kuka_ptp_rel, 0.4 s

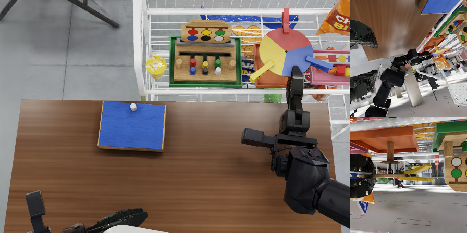R joints -38 -49 82 -91 -4 46 -54, 575 -325 109, 99 -12 1, -1 0 100, 6. L joints -33 84 -102 -135 101 -16 -23, 218 59 180, 39 -90 -19, -23 -30 92, 45. Camera 148 -12 1070, 31 0 -95, -2 -100 0

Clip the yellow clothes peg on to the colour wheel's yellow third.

R: PTP_REL {A1 0.38, A2 0.79, A3 0.04, A4 1.59, A5 0.07, A6 -0.86, A7 -0.38}
R: GRIP(0.0)
L: GRIP(46.1)
